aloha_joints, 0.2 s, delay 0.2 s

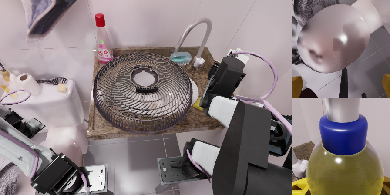R joints -25 64 18 35 17 3, 293 -379 174, 73 -66 -18, -67 -74 1, 53. L joints 50 120 42 5 -4 -5, 204 447 -111, 13 27 -95, 82 -57 -5, 94. Camera -87 0 553, 58 -11 -81, -11 -99 6
[0.865, 2.093, 0.725, 0.089, -0.077, -0.082, 1.00, -0.437, 1.115, 0.314, 0.608, 0.291, 0.052, 0.56]

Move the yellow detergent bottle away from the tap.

[0.768, 1.966, 0.830, -0.046, -0.040, -0.088, 1.00, -0.442, 1.170, 0.266, 0.644, 0.309, 0.074, 0.14]
